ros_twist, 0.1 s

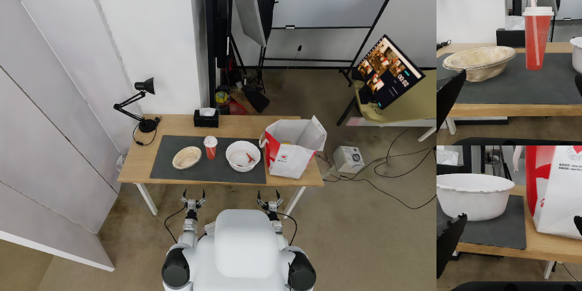R 425 -213 116, 100 4 2, 4 -100 8, 101. L 419 215 125, 100 -2 -2, -2 -100 -4, 101. Camera -107 64 1179, 63 2 -78, 2 -100 0

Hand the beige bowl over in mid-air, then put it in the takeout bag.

right_twist: {linear: {x: 0.000, y: 0.000, z: 0.000}, angular: {x: 0.00, y: 0.00, z: 0.00}}
right_gripper: {position: 0.101}
left_twist: {linear: {x: 0.035, y: 0.045, z: -0.010}, angular: {x: -0.26, y: 0.09, z: -0.09}}
left_gripper: {position: 0.061}
